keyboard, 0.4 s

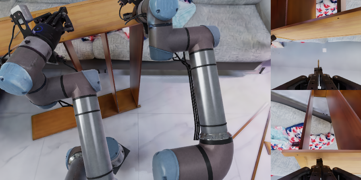R 0 490 649, -29 64 71, -93 0 -38, 0. L -239 381 520, 17 6 98, -99 0 17, 4. Camera 1479, 2 87 49, 100 -2 0

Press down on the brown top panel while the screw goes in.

R> a1 r1 L> a45 f28 s16 x4
